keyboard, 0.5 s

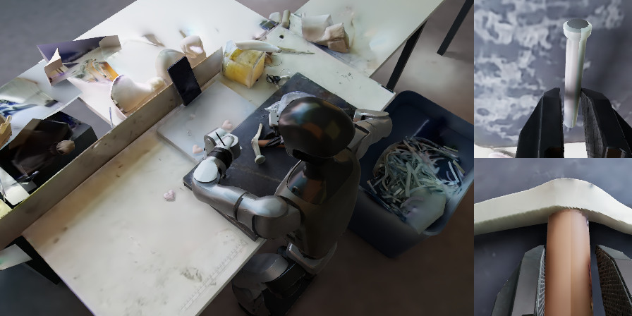R 97 1089 733, -75 66 -3, -1 4 100, 25. L -64 1084 606, -8 99 -9, 69 -1 -73, 10. Camera 1132, 0 85 53, 100 0 0

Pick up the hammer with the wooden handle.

R> s1 x25 L> x10
